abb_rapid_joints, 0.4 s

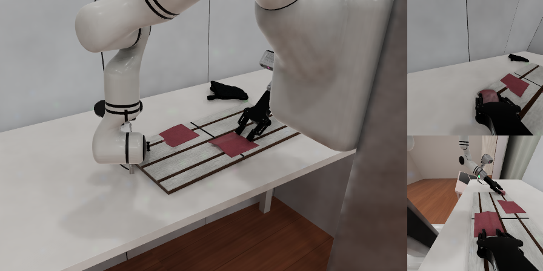R joints 60 103 -67 30 -103 -71 29, 305 -89 30, -3 76 -65, 100 3 0, 38. L joints -51 -100 50 -58 48 65 -5, 420 201 31, 74 -40 -53, -48 -88 0, 48. Camera -374 581 576, 68 -53 -51, -60 -80 1
T_ROB_R: MoveAbsJ [60.4,103.1,-66.6,30.2,-103.2,-70.6,29.2], vmax, fine, tool0;
T_ROB_R: g_MoveTo 37.6;
T_ROB_L: MoveAbsJ [-51.0,-100.4,50.0,-58.1,48.2,65.4,-5.0], vmax, fine, tool0;
T_ROB_L: g_MoveTo 47.8;

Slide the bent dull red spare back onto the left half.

T_ROB_R: MoveAbsJ [61.3,105.5,-65.3,30.8,-102.0,-68.9,28.6], vmax, fine, tool0;
T_ROB_R: g_MoveTo 38.0;
T_ROB_L: g_MoveTo 40.1;
